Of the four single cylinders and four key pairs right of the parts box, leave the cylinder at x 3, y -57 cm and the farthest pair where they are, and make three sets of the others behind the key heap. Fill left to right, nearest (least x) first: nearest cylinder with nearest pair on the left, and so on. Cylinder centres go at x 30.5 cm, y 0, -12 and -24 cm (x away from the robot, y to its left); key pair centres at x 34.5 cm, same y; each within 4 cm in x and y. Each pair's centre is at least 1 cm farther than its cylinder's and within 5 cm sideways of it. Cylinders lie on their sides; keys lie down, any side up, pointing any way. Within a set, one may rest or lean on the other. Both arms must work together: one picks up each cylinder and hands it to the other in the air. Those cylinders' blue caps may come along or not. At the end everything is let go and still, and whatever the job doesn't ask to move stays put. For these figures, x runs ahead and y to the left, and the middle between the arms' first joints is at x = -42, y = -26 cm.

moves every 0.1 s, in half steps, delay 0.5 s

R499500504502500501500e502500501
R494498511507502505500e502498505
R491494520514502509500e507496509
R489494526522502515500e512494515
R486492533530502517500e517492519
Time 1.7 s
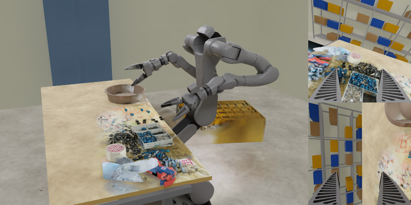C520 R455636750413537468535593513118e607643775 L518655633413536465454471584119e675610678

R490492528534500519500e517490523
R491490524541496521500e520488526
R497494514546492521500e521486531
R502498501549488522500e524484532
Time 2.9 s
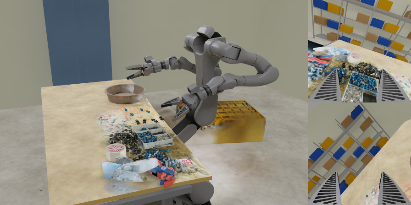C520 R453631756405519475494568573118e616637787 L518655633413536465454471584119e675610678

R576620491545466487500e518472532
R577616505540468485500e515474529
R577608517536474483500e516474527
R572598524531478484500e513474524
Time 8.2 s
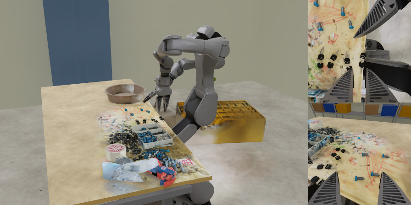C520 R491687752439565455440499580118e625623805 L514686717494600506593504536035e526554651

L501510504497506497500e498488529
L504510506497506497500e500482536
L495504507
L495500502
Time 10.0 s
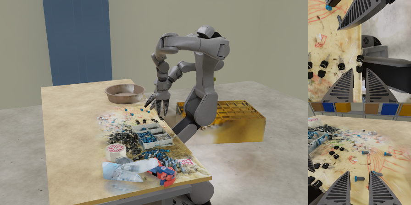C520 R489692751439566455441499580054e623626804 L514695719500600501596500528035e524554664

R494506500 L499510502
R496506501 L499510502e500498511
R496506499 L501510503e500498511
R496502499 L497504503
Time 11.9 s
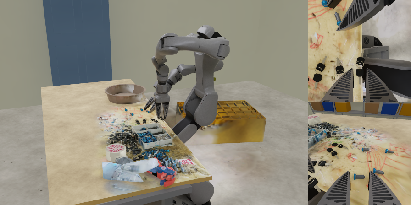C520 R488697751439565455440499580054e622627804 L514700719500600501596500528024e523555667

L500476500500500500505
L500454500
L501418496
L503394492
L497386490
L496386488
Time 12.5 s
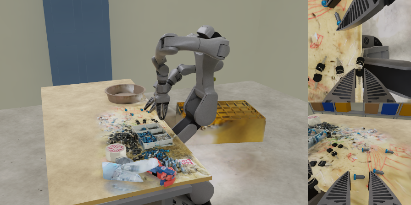C520 R488697751439565455440499580054e622627804 L514699720500600502596500529020e523554666

L496432488
L497476490
L505496493
L506498494
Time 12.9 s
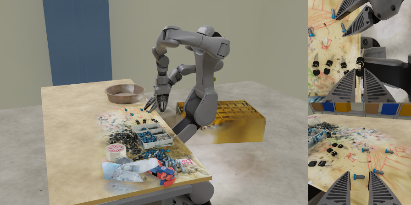C520 R488697751439565455440499580054e622627804 L515683721500600503596499529020e527544664

L506498494
L506498496
L503498497
hold
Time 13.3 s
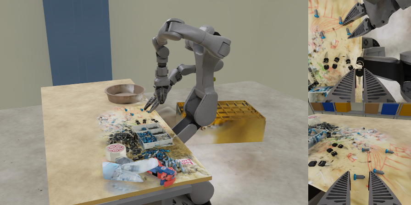C520 R488697751439565455440499580054e622627804 L513671720499600502596500529020e532535663

hold
hold
hold
L489502502502498501500e498504499
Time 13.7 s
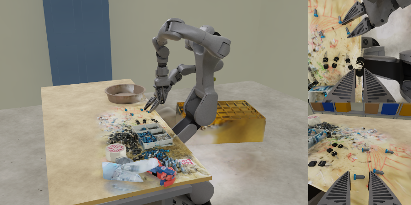C520 R488697751439565455440499580054e622627804 L514671720500600502596500529020e532535663

L459508507505492504500e495510496
L416518510510484508500e490520492
L374526507515476512500e486530486
L340532495518472515500e483538483
L311536470517470519500e482546481
L296540434513470522500e480554478
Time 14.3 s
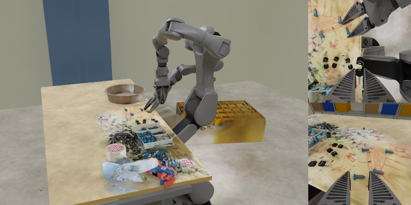C520 R488697751439565455440499580054e622627804 L513671720499600502596500529020e531536663

L292544393509472522500e481558476
L300548353504474525500e484562475
L318548315496478524500e486566474
L348546285490484522500e488566474
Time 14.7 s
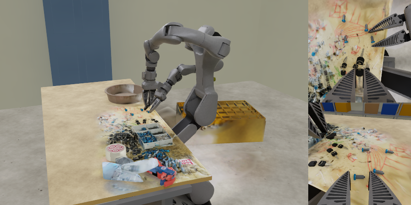C520 R488697751439565455440499580054e622627804 L485677718489599510589506544020e529541660

L385546265483486517500e492566476
L420538258479492511500e496564477
L456534263475496506500e497562480
L485526278473498503500e501556481
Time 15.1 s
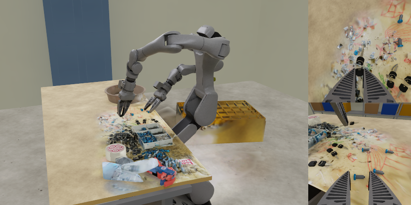C520 R488697751439565455440499580054e622627804 L443685692470595509578519560020e526553655

L505520306475500499500e502548484
L513512341478500496500e502542488
L516508385483500494500e501534492
L514508433491500497500e502522494
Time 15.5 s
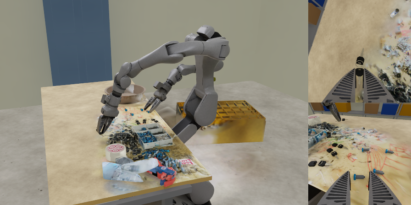C520 R488697751439565455440499580054e622627804 L421694637459591490570538560020e524566650

L506508477e501508498
L500502494
L496498499
L496498499
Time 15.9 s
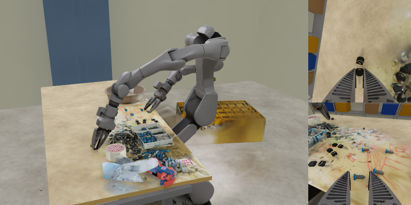C520 R488697751439565455440499580054e622627804 L422695606461589476571546554020e524574648

hold
hold
hold
L498500499500502500514
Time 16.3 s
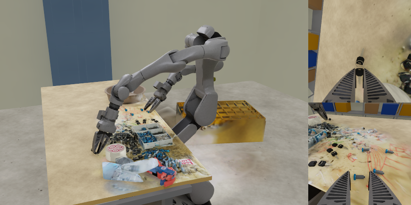C520 R488697751439565455440499580054e622627804 L424697600462589474571546553020e524576647

L498500499500500500511
L500500500500500500506
hold
hold
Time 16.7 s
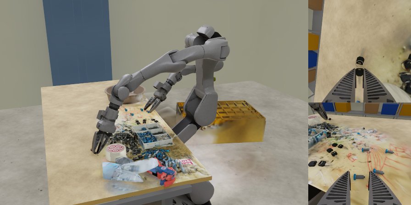C520 R488697751439565455440499580054e622627804 L424697600462589474571546553020e524576647

hold
L504476501
L505454504501498498500
L523430523511492493500
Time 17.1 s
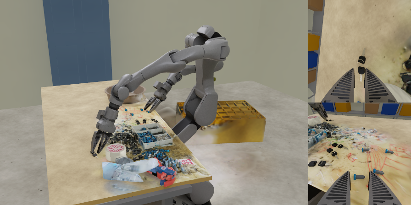C520 R488697751439565455440499580054e622627804 L423696600461588474571547552029e525576647

L544424548519488488500
L553420560524486487500
L558424564524484485500
L560428564524482485500
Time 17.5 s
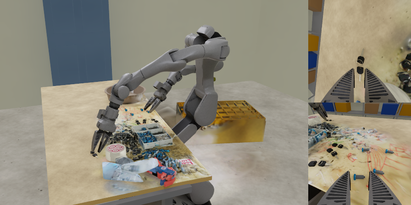C520 R488697751439565455440499580054e622627804 L424694601462589475572546552029e525573646

L559430566526484486500
L561432567526484486500
L561430567524484485500
L561432567525484484500
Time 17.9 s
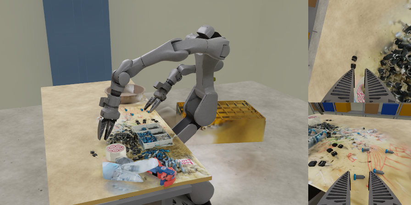C520 R488697751439565455440499580054e622627804 L434681612472595485570531564029e529558643

L561432567527484484500
L533458538515490493500
L509484510
hold
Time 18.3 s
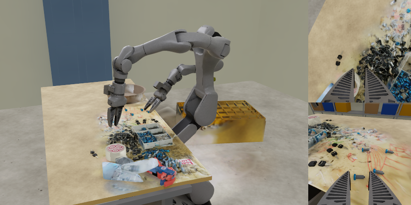C520 R488697751439565455440499580054e622627804 L447668626483599501565510576029e533547641

hold
hold
hold
hold
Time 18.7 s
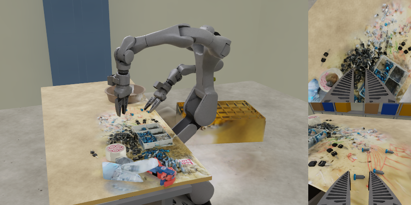C520 R488697751439565455440499580054e622627804 L456658637491599514558494581029e537541640

R500500500500500500471
R500500500500500500471
R500500500500500500489
R500500500500500500493
R500500500500500500493
R500502500500500500493
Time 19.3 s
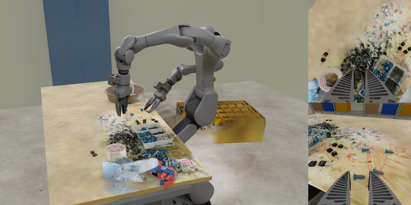C520 R488697751439565455440499580045e622627804 L456658637491599514558494581029e537541640

R500462500
R500424500
R504448499
R507488498
R508504501
R506504500
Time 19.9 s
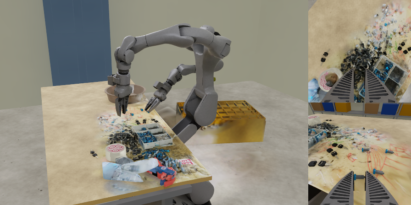C520 R488696751438565455440499580032e622627804 L456658637491599514558494581029e537541640

R504502499
hold
hold
hold
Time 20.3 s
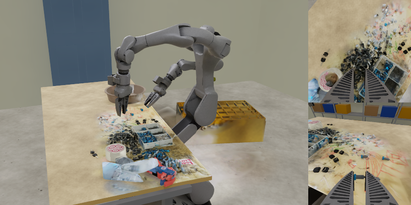C520 R488687751438565456440498580032e622627804 L456658637491599514558494581029e537541640

R496502494e499504497
R482502472495500502490e488516493
R462500441488500509490e475532487
R440496414483498513504e460548481
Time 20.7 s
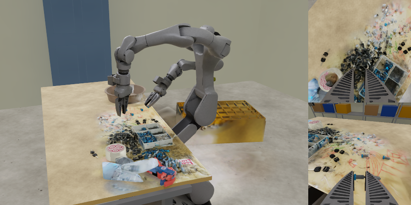C520 R488687751438565455440499580032e622627804 L456658637491599514558494581029e537541640

R425488385479496516500e441564474
R417478359478494520500e426570469
R414466337475492521500e413572464
R416456321477490522500e399572461
R421446312480488525500e387566459
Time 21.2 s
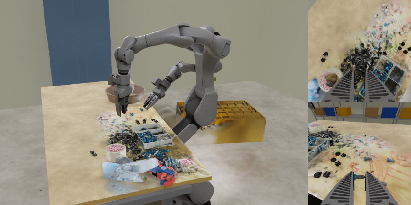C520 R484689743437561452440502580032e619631802 L456658637491599514558494581029e537541640

R431438309482486525500e382558457
R444434314487484525500e377548458
R455434324490484526500e375536459
R462436341494484528500e380526463
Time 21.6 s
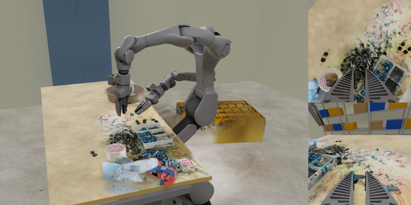C520 R471686712434546440436508576032e605644796 L456658637491599514558494581029e537541640

R466444364498486529500e385516465
R471452387501490528500e396506471
R475462412502492524500e409500475
R475468434503494520500e425496479
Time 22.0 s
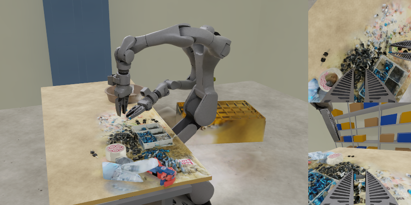C520 R461677673436529429427507568032e583655787 L456658637491599514558494581029e537541640

R478476456503496516500e443496486
R484482475502498511500e465496491
R491488490500500506500e484498498
R497492497
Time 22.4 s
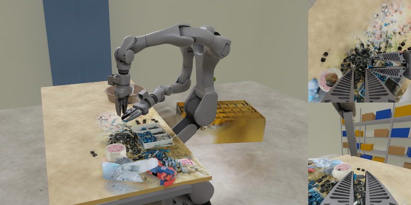C520 R458669646440518422420494560032e562658781 L456658637491599514558494581029e537541640

R498496499
R498496499
R498496499
hold
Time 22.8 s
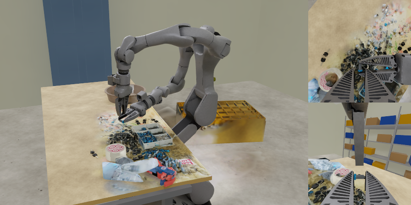C520 R455666638441514421420486558032e553657778 L456658637491599514558494581029e537541640

hold
hold
L497512501
L496526505
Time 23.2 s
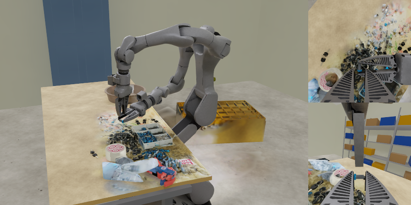C520 R455666638440513421420486558032e552657778 L456658637491599514558494581029e537541640

L495534507
L496532505
L496526505
L496520505
L494516504
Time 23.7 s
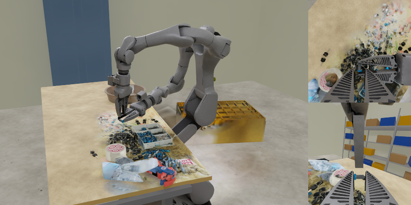C520 R455665638440513421420485558032e552657778 L456659637491599514558494581029e537541640

L494514504
L494512504
L495510502
L495512502
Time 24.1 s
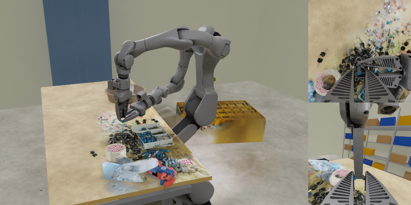C520 R455665638440513421420485558032e552657778 L456664638491599513558494582029e535544639

L494512504
L496508505
L495504502
L495502502
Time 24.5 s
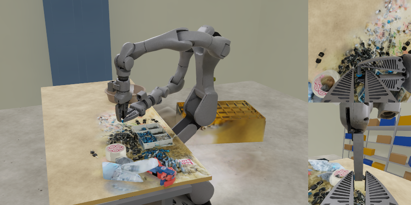C520 R455665638440513421420485558032e552657778 L456667638491599514558494582029e534546639

L497500503
hold
L497500501
hold
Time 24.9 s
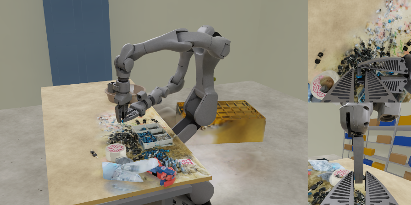C520 R455665638440513421420485558032e552657778 L456669638491599513558494582029e534547639

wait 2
L500500500498500499481
L500500500498500499480
L500500500501498498491
L502500501501498498492
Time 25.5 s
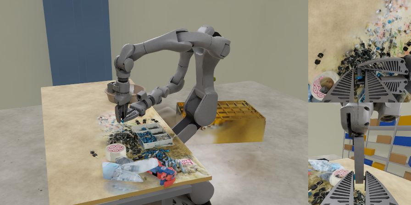C520 R455665638440513421420485558032e552657778 L455669638491599514558494581029e534547639

L502502501500500500492
hold
hold
hold
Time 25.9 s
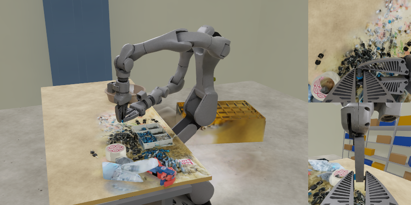C520 R454665638440513421420485558032e552657778 L455669638491599514558494581019e534547640

hold
R500500500500500500524
R500500500500500500524
R500500500500500500515
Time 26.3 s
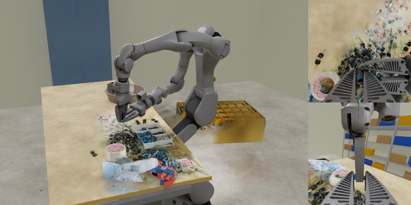C520 R455665638440513421420485558032e552657778 L455669638491599514558494581019e534547640

hold
hold
hold
hold
hold
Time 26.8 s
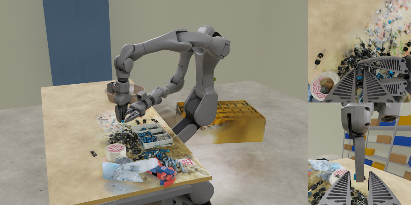C520 R455665638440513421420485558052e552657778 L455669638491599514558494581019e534547640

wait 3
L488516481495502502490e492512505
L456554435481510510490e478540513
L420594386466520517490e465576521
L409616375459530519490e458602527
L416618391457536518490e465608532
L434600425465534515490e474596531
L457564465480524508490e485566522
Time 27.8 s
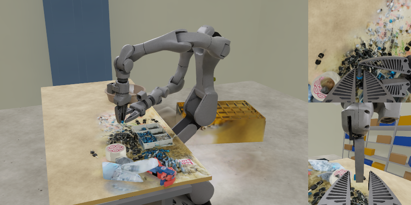C520 R455665638440513421420485558053e552657778 L451673632488599508560501580019e532552641

L482528491492512504490e494530511
L497510501
L495498502
L495496502
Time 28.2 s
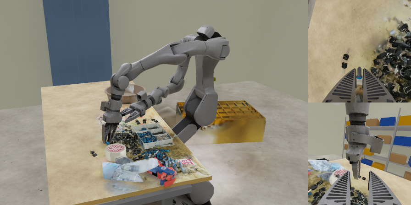C520 R455665638440513421420485558053e552657778 L436691610475596485572528563019e526566645

L496498501
L496498499
hold
hold
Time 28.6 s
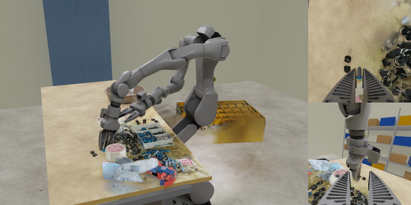C520 R455665638440513421420485558053e552657778 L432697607472594481576534556019e524573648

hold
L500500500500500500514
L500500500500500500512
L500500500500500500509
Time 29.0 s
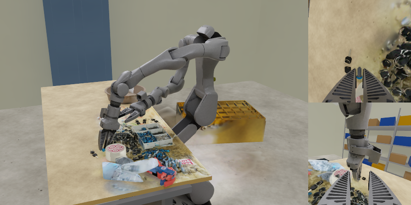C520 R455665638440513421420485558053e552657778 L432697607472594482576534555019e524572648

hold
hold
hold
L500478500
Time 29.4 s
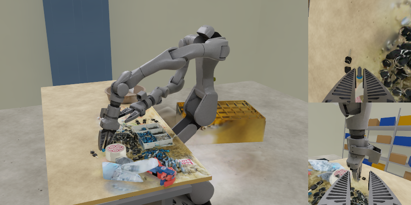C520 R455665638440513421420485558053e552657778 L432697607472594482576534555024e524572648

L500456500
L501422498
L503400497
L501386496
